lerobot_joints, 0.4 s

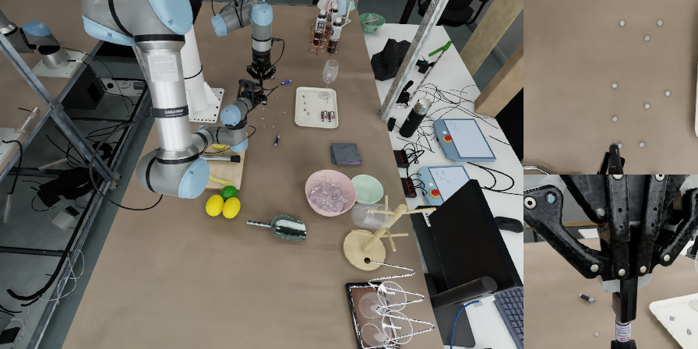R joints 19 -78 93 8 88 14, 348 -99 176, 34 88 -34, 93 -36 0, 12. L joints -24 -155 -93 -67 -107 -163, 351 -91 224, 0 0 -100, 100 0 0, 3. Camera 417 -1132 1011, -3 57 -82, 100 6 0
{"right_j1.pos": 18.9, "right_j2.pos": -77.7, "right_j3.pos": 92.5, "right_j4.pos": 7.9, "right_j5.pos": 88.5, "right_j6.pos": 13.8, "right_grip.pos": 14, "left_j1.pos": -23.8, "left_j2.pos": -154.7, "left_j3.pos": -92.6, "left_j4.pos": -66.9, "left_j5.pos": -106.9, "left_j6.pos": -162.7, "left_grip.pos": 4}

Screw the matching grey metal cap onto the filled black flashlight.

{"right_j1.pos": 19.0, "right_j2.pos": -77.7, "right_j3.pos": 92.6, "right_j4.pos": 7.9, "right_j5.pos": 88.5, "right_j6.pos": 13.8, "right_grip.pos": 0, "left_j1.pos": -24.1, "left_j2.pos": -155.0, "left_j3.pos": -92.6, "left_j4.pos": -66.5, "left_j5.pos": -107.2, "left_j6.pos": -155.9, "left_grip.pos": 0}
